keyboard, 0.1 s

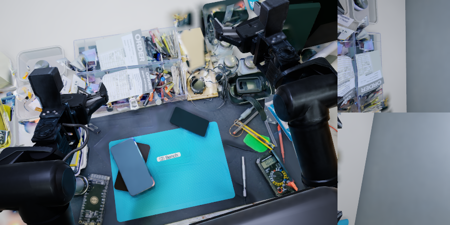R 161 641 447, -41 29 87, 91 1 42, 107. L -215 663 253, 0 58 82, 100 -6 4, 107. Camera 890, 0 96 27, 100 0 0

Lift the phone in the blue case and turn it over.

L> d2 f6 s12 k3
